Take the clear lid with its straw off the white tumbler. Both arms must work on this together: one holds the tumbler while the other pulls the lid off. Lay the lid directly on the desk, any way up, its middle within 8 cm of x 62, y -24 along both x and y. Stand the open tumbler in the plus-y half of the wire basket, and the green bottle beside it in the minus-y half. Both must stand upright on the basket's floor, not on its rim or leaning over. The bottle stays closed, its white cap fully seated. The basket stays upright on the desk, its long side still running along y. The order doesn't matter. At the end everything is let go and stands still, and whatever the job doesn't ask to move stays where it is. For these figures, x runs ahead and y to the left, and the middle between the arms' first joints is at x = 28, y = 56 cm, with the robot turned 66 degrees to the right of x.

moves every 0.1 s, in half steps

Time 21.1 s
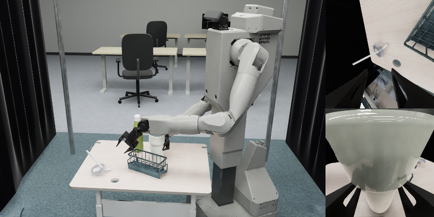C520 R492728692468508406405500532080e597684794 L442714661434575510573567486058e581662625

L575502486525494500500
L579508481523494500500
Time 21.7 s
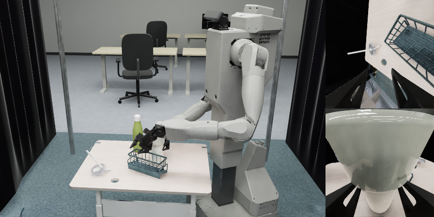C520 R492728692468508406405500532080e597684794 L462712655432569525572568511058e605667617

L577506487525494500500
L578512483526494499500
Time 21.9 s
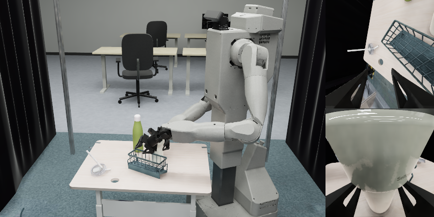C520 R492728692468508406405500532080e597684794 L469712654431566530572567519058e613667615

L578512483527494501500
L571512485523494500500
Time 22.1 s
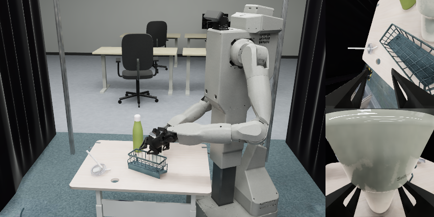C520 R492728692468508406405500532080e597684794 L476712651429562534570566527058e621667614

R500486500 L575516486524494498500
R500472500 L575512486527494501500
